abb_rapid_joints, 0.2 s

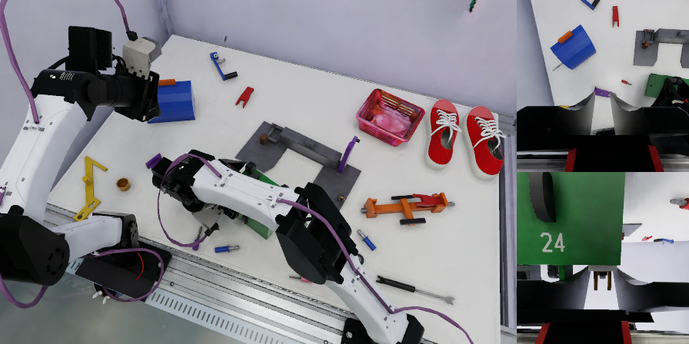R joints 76 137 120 -79 44 -82, 244 93 110, 66 -23 -72, 33 94 0, 46. L joints 14 58 61 -49 16 16, 268 330 219, 72 -12 -68, -16 -99 0, 30. Camera -153 -67 800, 50 17 -85, 33 -94 1
T_ROB_R: MoveAbsJ [76.0,137.1,120.5,-78.6,44.2,-82.1], vmax, fine, tool0;
T_ROB_R: g_MoveTo 46.1;
T_ROB_L: MoveAbsJ [13.5,58.0,61.4,-48.6,16.0,15.5], vmax, fine, tool0;
T_ROB_L: g_MoveTo 30.4;

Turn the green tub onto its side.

T_ROB_R: g_MoveTo 46.2;
T_ROB_L: g_MoveTo 29.6;
